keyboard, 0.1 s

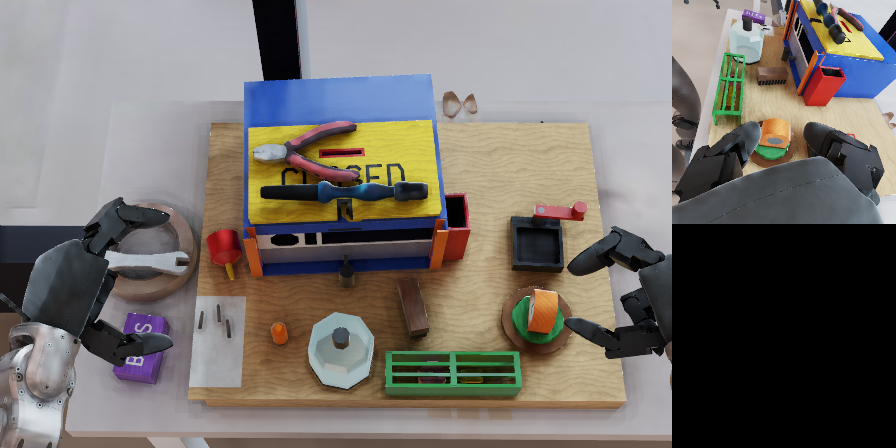R 219 785 315, -83 50 23, 12 -24 96, 41, tips -13 51 128, -14 100 126, -47 34 57. L -166 744 317, 89 41 20, -3 -38 92, 95, tips 36 23 118, 36 134 125, 51 33 44. Camera 892, -1 89 45, 100 1 0

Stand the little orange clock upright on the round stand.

R> f2 w1 k3 l6 z6
